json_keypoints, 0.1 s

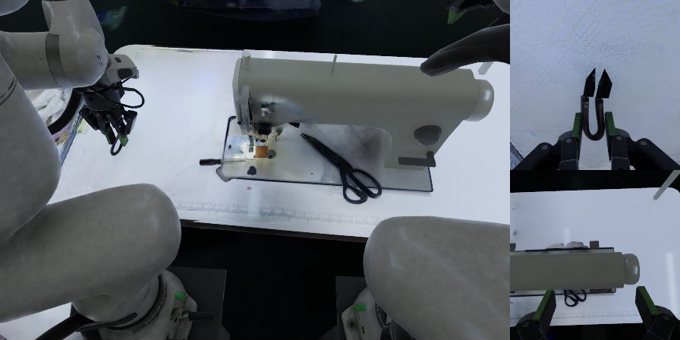R 351 -289 399, 48 -1 -88, -3 -100 0, 91. L 382 395 22, -21 2 -98, -12 -99 0, 30. Camera -105 0 723, 51 6 -86, 6 -100 -3
{"right": {"points": [292.9, -287.3, 504.4, 352.1, -233.1, 399.3, 349.2, -343.9, 399.0]}, "left": {"points": [407.4, 392.4, 138.8, 379.2, 370.6, 21.6, 385.3, 419.8, 21.5]}}

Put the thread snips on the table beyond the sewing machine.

{"left": {"points": [408.5, 392.0, 138.9, 382.0, 384.8, 21.7, 384.6, 405.1, 21.6]}}
